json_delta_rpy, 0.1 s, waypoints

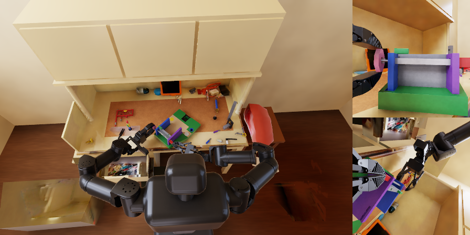R 394 33 88, 52 83 -17, 78 -39 50, 0. L 541 178 90, 69 -73 0, 0 -1 -100, 47. Camera -165 36 1249, 55 -2 -83, -5 -100 -1

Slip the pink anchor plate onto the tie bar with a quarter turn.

{"right": {"position": {"x": 0.0, "y": 0.1, "z": -0.1}, "rotation": {"roll": -0.2, "pitch": -0.1, "yaw": 0.3}}, "left": {"position": {"x": -6.2, "y": -3.7, "z": -2.0}, "rotation": {"roll": 0.0, "pitch": 0.2, "yaw": 0.0}, "grip": 0.03}}
